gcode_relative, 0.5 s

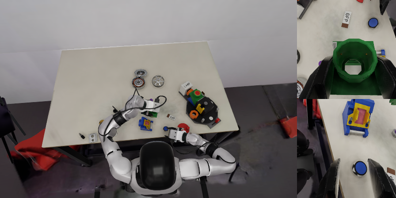R 233 -93 65, 43 77 -47, 89 -27 36, 39. L 321 -12 181, 12 -52 -85, -92 26 -29, 47. Camera -100 35 1049, 49 -3 -87, -5 -100 0

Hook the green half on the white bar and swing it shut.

T2 G91 G1 X-18.3 Y-16.0 Z-36.0 A8.3 B7.4 C3.4 S32.6
